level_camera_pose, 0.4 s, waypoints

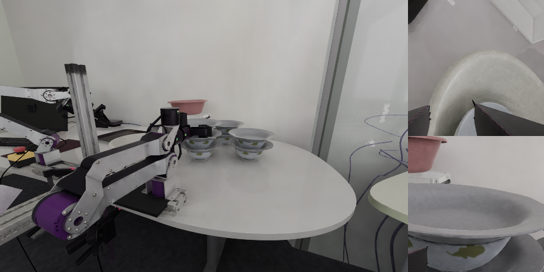R -37 157 674, 39 6 92, 92 -11 -38, 89. L -491 169 831, 50 61 61, 80 -60 -5, 25. Camera 348, 0 27 96, 100 0 0
R491539418539506592592489462089 L377542458550561561580440495025

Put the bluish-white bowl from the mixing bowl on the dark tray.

L387545452546577545580442517024
